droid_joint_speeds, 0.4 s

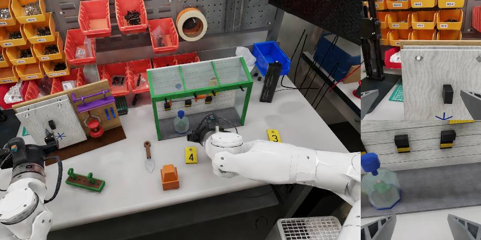R joints 1 -43 -10 -113 119 5 -62, 577 -99 81, 81 7 -59, 4 -100 -6, 52. L joints 106 -43 -114 -132 -65 32 42, 505 438 211, 93 33 -16, 33 -94 0, 82. Camera -8 10 774, 69 -3 -73, -8 -100 -3

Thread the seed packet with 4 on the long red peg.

[0.16, -0.33, 0.20, 0.36, 0.95, 0.47, -0.35, 0.28, 0.00, 0.00, 0.00, 0.00, 0.00, 0.00, 0.00, 0.00]
